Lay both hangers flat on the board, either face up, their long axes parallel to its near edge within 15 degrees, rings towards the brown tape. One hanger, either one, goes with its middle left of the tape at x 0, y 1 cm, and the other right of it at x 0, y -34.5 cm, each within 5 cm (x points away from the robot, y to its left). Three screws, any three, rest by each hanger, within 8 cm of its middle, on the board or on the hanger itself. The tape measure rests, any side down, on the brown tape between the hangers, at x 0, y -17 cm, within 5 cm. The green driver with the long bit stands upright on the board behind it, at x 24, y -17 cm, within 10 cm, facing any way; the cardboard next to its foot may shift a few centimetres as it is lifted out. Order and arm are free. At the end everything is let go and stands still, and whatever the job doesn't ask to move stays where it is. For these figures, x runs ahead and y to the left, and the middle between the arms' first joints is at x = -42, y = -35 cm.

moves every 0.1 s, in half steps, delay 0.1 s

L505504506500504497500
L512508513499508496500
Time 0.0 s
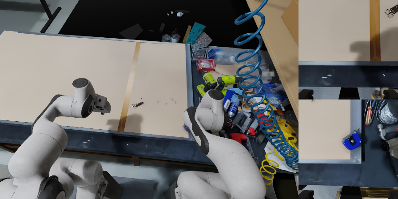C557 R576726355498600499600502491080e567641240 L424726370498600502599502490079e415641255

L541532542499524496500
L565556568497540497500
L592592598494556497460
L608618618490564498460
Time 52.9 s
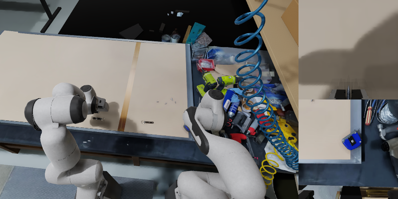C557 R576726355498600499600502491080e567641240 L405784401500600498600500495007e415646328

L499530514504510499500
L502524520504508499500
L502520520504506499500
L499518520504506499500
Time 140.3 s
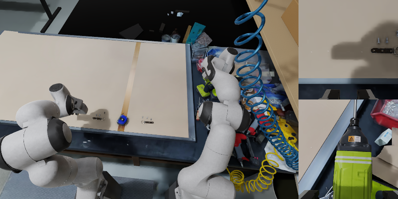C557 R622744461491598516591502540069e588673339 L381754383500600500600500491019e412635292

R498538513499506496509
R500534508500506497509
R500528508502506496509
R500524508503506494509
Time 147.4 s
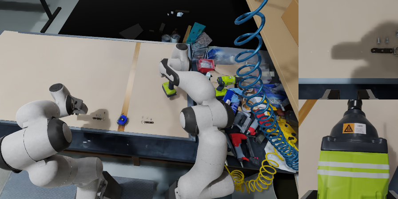C557 R542732451493599511591502541060e561657328 L381754383500600500600500490019e412635292

R408442508508498500490
R425442509508498500490
R417442510510498502490
R414442513510498502490
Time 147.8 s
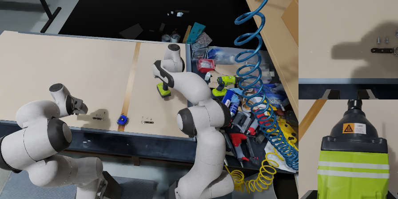C557 R531732449493599511591501541060e558657328 L381754383500600500600500490019e412635292

R405442514510498502490
R423444516508498500490
R417444519507498502490
R413444523507498502490
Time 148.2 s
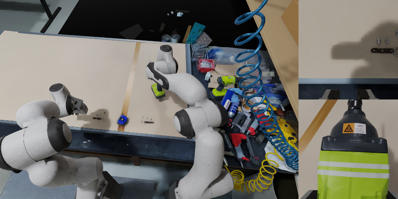C557 R520732446494599512591501542060e555657327 L381754383500600500600500490019e412635292

R403444524507498502490
R419446527507498502490
R412448526507498502490
R408448524506498503490
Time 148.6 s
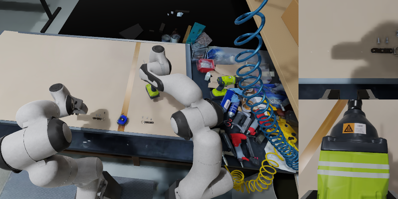C557 R507732445493599513591500542060e551658328 L381754383500600500600500490019e412635292

R401448522
R420448525
R415448523
R410448523
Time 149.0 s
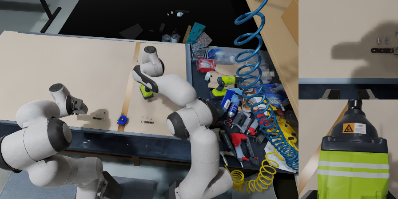C557 R497732444493599513590501543060e547661329 L381754383500600500600500490019e412635292

R401446522
R418446523
R413448523504498502490
R408448521
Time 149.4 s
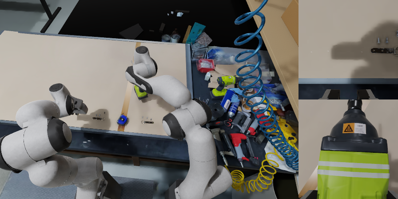C557 R485732443493599513590500543060e542665330 L381754383500600500600500490019e412635292

R406448521
R400454521
R396460519506498503490
R413488520506498503490
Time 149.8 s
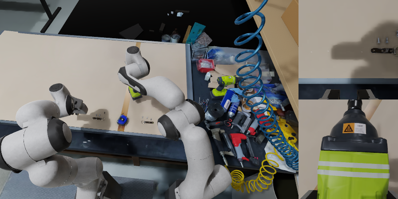C557 R473732442494599513590500544060e537670332 L381754383500600500600500490019e412635292

R431512522
R458506525
R476512527506502503490
R487506531507502505490
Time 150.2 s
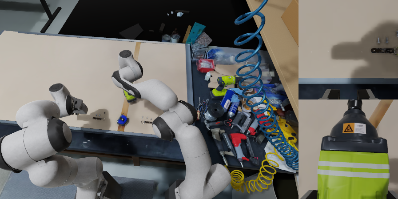C557 R466740441495599512590499545060e533676334 L381754383500600500600500490019e412635292

R489500529508502506490
R489486526508500506490
R492478524507500505490
R490482522507500505490
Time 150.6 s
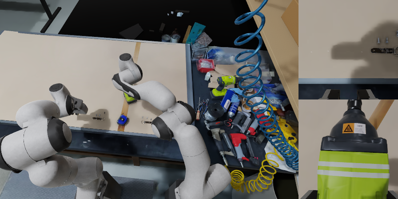C557 R465745442495599512590499544060e532678335 L381754383500600500600500490019e412635292

R490488522507500505490
R490494522507500505490
R492498521507500505490
R492502521507500505490
R494506517507500505490
R495508515507500505490
R497510511507500505490
R498512510504500504490
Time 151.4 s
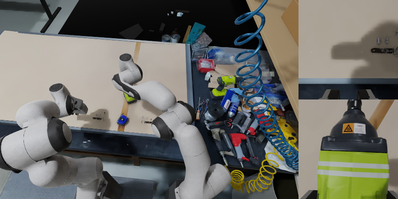C557 R465745442494599513590499544060e532677335 L381754383500600500600500490019e412635292

R498514510504500504490
R498514507
R498514510
R498514510
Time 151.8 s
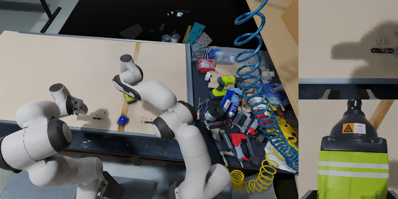C557 R466745441494599514590499544060e533676334 L381754383500600500600500490019e412635292

R497512511
R497512511
R497512511
R497514511
R497512511
R497512511
R497508506501500501519
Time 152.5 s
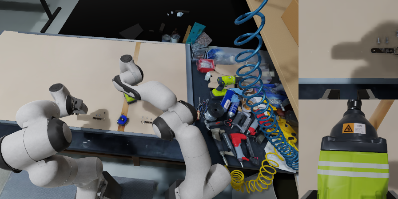C557 R466745441493599514590500544060e533676334 L381754383500600500600500490019e412635292

R497502500501500501519
R497502500501500501518
R497502497499500501509
R496492493499500501507
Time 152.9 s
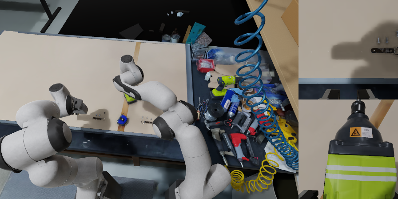C557 R466745442493598516590499544071e533675334 L381754383500600500600500490019e412635292

R499486493497500500507
R501450489497500500507
R502418485496502498507
R518388454492504497507
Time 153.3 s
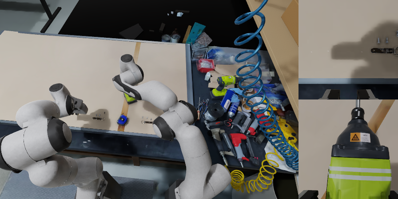C557 R465741442492598518590500544071e534673332 L381754383500600500600500490019e412635292

R533372424487508495507
R553394386483512494507
R569424353479516492507
R581464331475516490507
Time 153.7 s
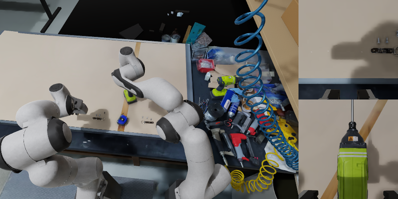C557 R470723433494599516592499539071e539661324 L381754383500600500600500490019e412635292

R588492320473518492507
R583506324473516495507
R578510334475516496507
R557508372479512500507
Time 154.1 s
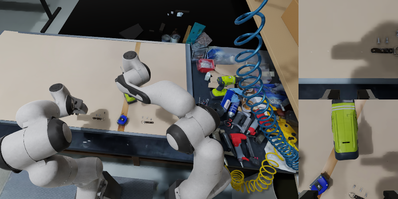C557 R482721411501600507595497532071e546647310 L381754383500600500600500490019e412635292

R538504408483510502507
R518502446487506504507
R504502472491504505507
R496502484491502505507
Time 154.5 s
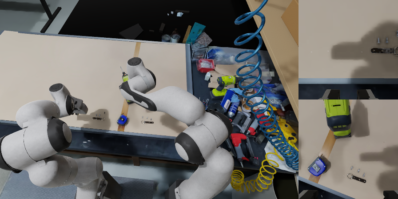C557 R487721401502600503596497528071e551642302 L381754383500600500600500490019e412635292

R492502491491502505507
R490502492493502507507
R490500492493502507507
R492500494493500504507
